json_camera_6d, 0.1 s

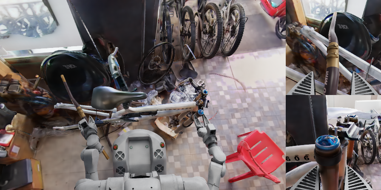R 391 145 1383, -13 -67 73, 99 -8 10, 51. L -411 183 1410, -42 -31 85, 83 -51 22, 74. Camera 2434, 1 -42 -91
{"right": {"position": [0.391, 0.145, 1.383], "rotation": [0.011, -0.734, -0.679, 0.992, -0.080, 0.103], "gripper": 0.051}, "left": {"position": [-0.411, 0.183, 1.410], "rotation": [-0.368, -0.801, -0.472, 0.831, -0.511, 0.221], "gripper": 0.074}}

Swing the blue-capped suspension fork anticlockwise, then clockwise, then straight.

{"right": {"position": [0.407, 0.140, 1.381], "rotation": [-0.018, -0.725, -0.689, 0.987, -0.125, 0.105], "gripper": 0.051}, "left": {"position": [-0.411, 0.183, 1.410], "rotation": [-0.369, -0.802, -0.471, 0.831, -0.511, 0.220], "gripper": 0.074}}
